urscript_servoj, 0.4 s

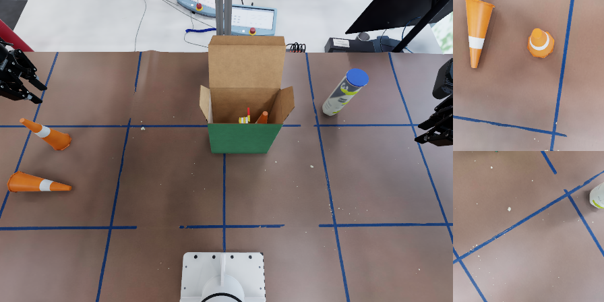R joints 70 -87 134 -116 131 -30, 409 -508 320, 0 0 -100, 86 -52 0, 41. L joints -77 -110 -104 -65 -144 -113, 555 505 294, -11 -14 -98, 99 9 -12, 47. Camera 188 -8 796, 35 -1 -94, -2 -100 1
servoj([1.2156, -1.5214, 2.3352, -2.0303, 2.2786, -0.5315]) # right
rq_move(137) # right
servoj([-1.3357, -1.9270, -1.8159, -1.1343, -2.5136, -1.9639]) # left
rq_move(119) # left

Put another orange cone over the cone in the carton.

rq_move(139) # right
servoj([-1.3645, -1.6852, -1.7766, -1.4847, -2.3566, -2.1374]) # left
rq_move(120) # left
